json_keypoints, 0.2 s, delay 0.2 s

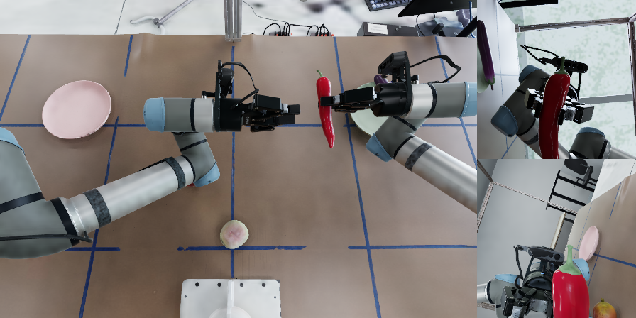R 515 -227 275, 4 99 -14, 31 -14 -94, 30. L 475 -146 288, -2 -100 0, -8 0 100, 46. Camera 182 -15 799, 35 -1 -94, -2 -100 1
{"right": {"points": [509.7, -345.6, 291.8, 507.4, -223.3, 299.0, 522.8, -230.4, 251.9]}, "left": {"points": [477.3, -25.8, 287.9, 472.1, -145.6, 321.2, 477.6, -145.9, 255.1]}}

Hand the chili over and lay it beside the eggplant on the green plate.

{"right": {"points": [526.5, -427.6, 313.7, 539.0, -315.4, 266.0, 569.2, -341.9, 237.3]}, "left": {"points": [459.7, 124.6, 321.5, 427.7, 5.2, 365.9, 487.9, 4.0, 277.6]}}
